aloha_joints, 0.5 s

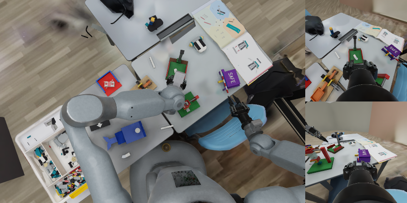R joints 2 5 -96 112 70 31 25, 401 -352 61, 86 14 -50, 17 -99 0, 26. L joints 143 74 -88 -100 -137 4 -47, 522 -73 117, 49 -24 -84, -40 -92 2, 45. Camera 257 85 1165, 14 -2 -99, -10 -100 0
[2.488, 1.297, -1.543, -1.737, -2.383, 0.075, -0.823, 0.44, 0.038, 0.087, -1.672, 1.952, 1.213, 0.546, 0.437, 0.25]

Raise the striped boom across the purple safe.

[2.583, 1.342, -1.583, -1.602, -2.387, 0.117, -0.861, 0.45, 0.035, 0.087, -1.672, 1.952, 1.213, 0.546, 0.437, 0.25]
